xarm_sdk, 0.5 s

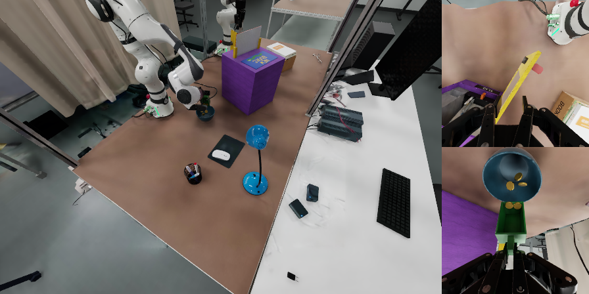R 294 -404 214, -29 80 -53, -92 -38 -7, 13. L 237 232 398, 0 0 -100, 2 100 0, 45. Camera 856 -1144 861, -29 51 -81, 87 49 -1
right.set_servo_cartesian([293.8, -404.2, 214.4, -172.8, 58.0, -61.5])
right.set_gripper_position(123)
left.set_servo_cartesian([237.2, 232.2, 397.6, 179.8, 0.1, 178.7])
left.set_gripper_position(429)

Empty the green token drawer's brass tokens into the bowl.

right.set_servo_cartesian([327.2, -458.1, 188.2, -176.3, 82.4, -61.9])
right.set_gripper_position(0)
left.set_servo_cartesian([237.4, 232.4, 397.8, 179.9, 0.1, 178.7])
left.set_gripper_position(422)
